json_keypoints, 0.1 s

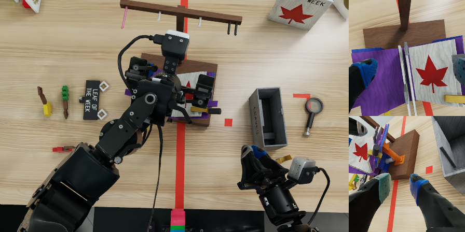R 221 -147 121, 88 34 -32, 6 -77 -64, 21. L 369 7 144, 51 -17 -84, -26 -96 4, 94. Camera 132 7 822, 22 0 -98, 1 -100 0
{"right": {"points": [115.1, -188.5, 159.4, 219.6, -131.6, 133.7, 222.2, -162.9, 107.6]}, "left": {"points": [306.8, 27.4, 244.9, 353.8, -47.8, 146.1, 383.4, 61.8, 142.0]}}

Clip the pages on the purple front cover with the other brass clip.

{"right": {"points": [94.6, -229.5, 153.9, 193.8, -169.2, 117.2, 200.6, -205.4, 99.1]}, "left": {"points": [307.1, 27.4, 245.1, 353.9, -48.3, 146.3, 383.8, 62.1, 142.2]}}
